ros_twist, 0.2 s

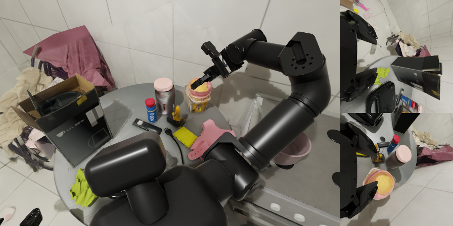R 473 -463 207, 52 26 -82, 26 -96 -14, 82. L 270 353 178, 80 -17 -57, -22 -97 -3, 82. Camera -111 20 808, 60 -33 -73, -50 -87 -1

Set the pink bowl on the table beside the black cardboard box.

right_twist: {linear: {x: -0.001, y: -0.006, z: 0.001}, angular: {x: 0.00, y: 0.00, z: 0.00}}
right_gripper: {position: 0.082}
left_twist: {linear: {x: 0.000, y: 0.000, z: 0.000}, angular: {x: 0.00, y: 0.00, z: 0.00}}
left_gripper: {position: 0.082}
